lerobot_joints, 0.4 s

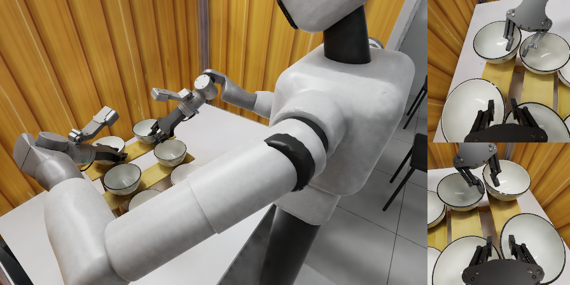R joints 32 12 -34 -89 -8 39 49, 505 82 221, 38 73 -57, 92 -34 18, 30. L joints -54 54 55 -72 -29 5 -65, 526 204 226, 24 -74 -63, -97 -16 -18, 30. Camera -71 493 734, 47 -63 -62, -80 -60 0
{"right_j1.pos": 31.7, "right_j2.pos": 11.9, "right_j3.pos": -34.2, "right_j4.pos": -89.0, "right_j5.pos": -8.3, "right_j6.pos": 39.3, "right_j7.pos": 49.0, "right_grip.pos": 41, "left_j1.pos": -54.0, "left_j2.pos": 54.0, "left_j3.pos": 55.2, "left_j4.pos": -72.3, "left_j5.pos": -29.1, "left_j6.pos": 5.3, "left_j7.pos": -65.3, "left_grip.pos": 42}

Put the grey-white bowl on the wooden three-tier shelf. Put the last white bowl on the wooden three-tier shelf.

{"right_j1.pos": 32.9, "right_j2.pos": 15.0, "right_j3.pos": -32.6, "right_j4.pos": -96.3, "right_j5.pos": -7.5, "right_j6.pos": 45.5, "right_j7.pos": 52.6, "right_grip.pos": 42, "left_j1.pos": -56.4, "left_j2.pos": 58.2, "left_j3.pos": 53.4, "left_j4.pos": -75.6, "left_j5.pos": -31.0, "left_j6.pos": 8.1, "left_j7.pos": -68.9, "left_grip.pos": 42}
